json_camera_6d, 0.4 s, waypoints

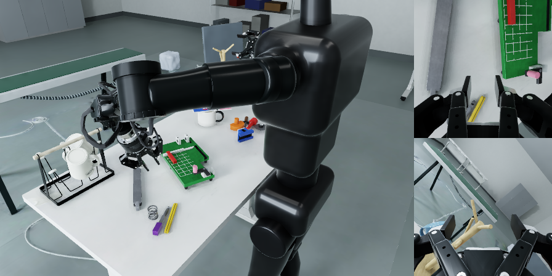R 128 -434 1472, -89 -22 40, 30 -94 17, 87. L -173 82 989, 25 58 77, 86 -50 10, 35. Camera 704, 0 -86 -52
{"right": {"position": [0.128, -0.434, 1.472], "rotation": [-0.337, -0.270, -0.902, 0.302, -0.938, 0.169], "gripper": 0.087}, "left": {"position": [-0.173, 0.082, 0.989], "rotation": [-0.444, -0.641, 0.626, 0.861, -0.498, 0.101], "gripper": 0.035}}

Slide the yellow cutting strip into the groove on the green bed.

{"right": {"position": [0.128, -0.434, 1.472], "rotation": [-0.337, -0.270, -0.902, 0.302, -0.938, 0.169], "gripper": 0.087}, "left": {"position": [-0.125, 0.117, 0.972], "rotation": [-0.085, -0.602, 0.794, 0.986, -0.167, -0.021], "gripper": 0.034}}
